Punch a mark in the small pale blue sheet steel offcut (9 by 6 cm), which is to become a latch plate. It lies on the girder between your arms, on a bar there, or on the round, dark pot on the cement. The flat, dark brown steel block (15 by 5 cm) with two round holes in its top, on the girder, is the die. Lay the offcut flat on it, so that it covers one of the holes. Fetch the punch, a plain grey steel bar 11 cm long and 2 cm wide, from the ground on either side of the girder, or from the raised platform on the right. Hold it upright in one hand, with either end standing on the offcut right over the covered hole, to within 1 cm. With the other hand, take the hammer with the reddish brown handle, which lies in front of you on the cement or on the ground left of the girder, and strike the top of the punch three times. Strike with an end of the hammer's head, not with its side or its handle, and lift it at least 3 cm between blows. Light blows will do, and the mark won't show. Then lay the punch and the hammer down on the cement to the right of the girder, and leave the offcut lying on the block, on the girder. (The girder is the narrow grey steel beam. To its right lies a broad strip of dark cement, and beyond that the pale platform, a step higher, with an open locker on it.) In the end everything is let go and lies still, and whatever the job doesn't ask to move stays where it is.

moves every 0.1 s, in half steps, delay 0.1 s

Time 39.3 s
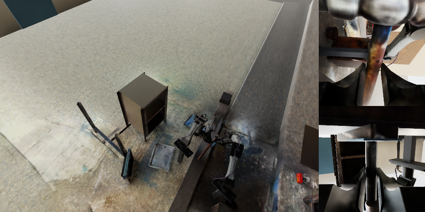C552 R647911448426564520475501403019 L633887431577505436505400498026

R501504497 L509502511497492507490
R499504498 L509502511499494506490
R499504498 L509504511499494506490
R499504498 L508504509499494506490
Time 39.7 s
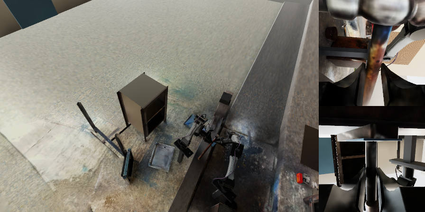C552 R647911448426564520474500403019 L633887431577505436505400499026

R501504497 L506504506500494504490
R501504497 L505504504500496504490
R501504497 L505504504
R501504497 L503504505
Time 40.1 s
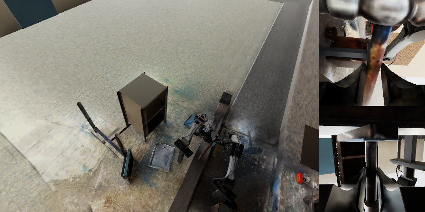C552 R647911448426564520474500403019 L633887431577506437507400500026

R501504497 L502506503
R501504497 L501506502
R499504498 L501504502
R499504498 L501504502
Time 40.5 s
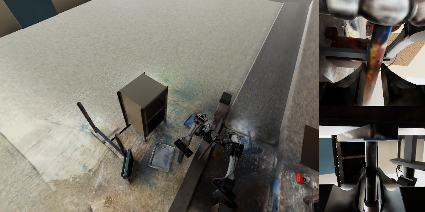C552 R647911448426564520474500403019 L633887431577506437507400499026

R501504497 L501504502
R501504497
R501502497 L499468498509498492490
R501500497 L494432494517498482490
